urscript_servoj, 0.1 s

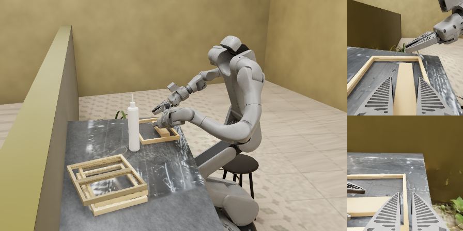R joints -151 -25 31 -164 45 -23 -21, 341 -315 65, 86 -4 -50, -5 -100 0, 29. L joints 52 38 42 -123 -22 37 -46, 356 -170 36, 0 -89 -46, -100 1 0, 65. Camera 914 1629 780, -32 -88 -34, -94 34 0
servoj([-2.6302, -0.4426, 0.5379, -2.8594, 0.7806, -0.4078, -0.3685]) # right
rq_move(193) # right
servoj([0.9049, 0.6603, 0.7271, -2.1553, -0.3790, 0.6493, -0.8000]) # left
rq_move(117) # left

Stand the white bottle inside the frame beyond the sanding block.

servoj([-2.6366, -0.4581, 0.5414, -2.8569, 0.7918, -0.3970, -0.3833]) # right
rq_move(189) # right
servoj([0.8945, 0.6590, 0.7108, -2.1845, -0.3987, 0.6899, -0.8008]) # left
rq_move(114) # left
